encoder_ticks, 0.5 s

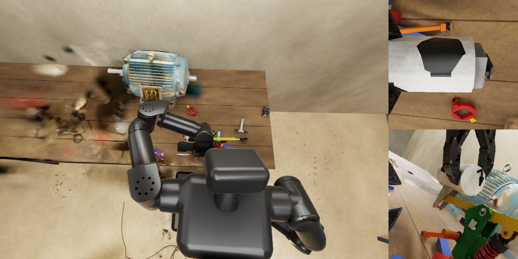R joints 33 -35 41 -91 -63 -24 40, 152 -37 112, 60 80 -9, 38 -37 -85, 27. L joints -78 24 -107 -121 -63 -69 -82, 305 58 181, 50 -2 -87, 87 8 49, 64. Camera 50 92 1179, 29 2 -96, 8 -100 0
2421,1653,2509,1015,1337,1777,2505,27,1165,2318,831,667,1326,1267,1115,64

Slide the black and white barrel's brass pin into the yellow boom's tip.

2421,1653,2509,1015,1337,1777,2505,28,1115,2182,751,782,1444,1289,1068,23
